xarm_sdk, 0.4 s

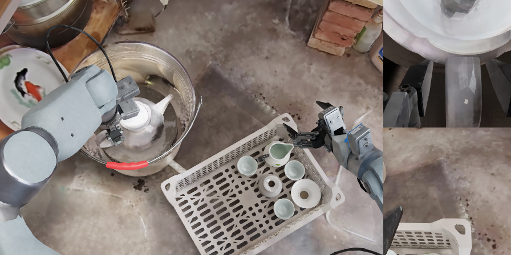R 427 -333 239, 79 22 -57, 26 -97 -1, 101. L 543 119 164, -3 1 -100, -97 -22 2, 47. Camera 122 52 1444, 28 -10 -95, -32 -95 0
right.set_servo_cartesian([427.2, -332.6, 239.1, -179.3, -55.3, 14.4])
right.set_gripper_position(850)
left.set_servo_cartesian([542.9, 118.8, 163.9, 178.6, 1.1, -77.2])
left.set_gripper_position(395)

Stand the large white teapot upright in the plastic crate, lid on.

left.set_servo_cartesian([543.8, 119.8, 159.0, 179.2, 1.3, -77.1])
left.set_gripper_position(17)
